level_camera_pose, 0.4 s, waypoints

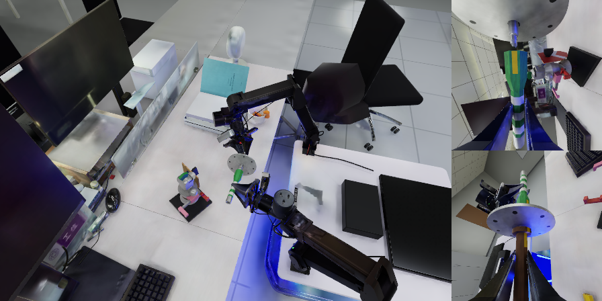R 76 800 605, 21 31 -93, -69 71 8, 18. L 33 775 450, -84 5 53, -5 99 -17, 18. Camera 1023, 0 79 62, 100 0 0
R519700401521531407431571508018 L508694363416505553495599483018

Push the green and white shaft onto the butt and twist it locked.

R519700401521531407431572508000 L509693364415504552495599484000
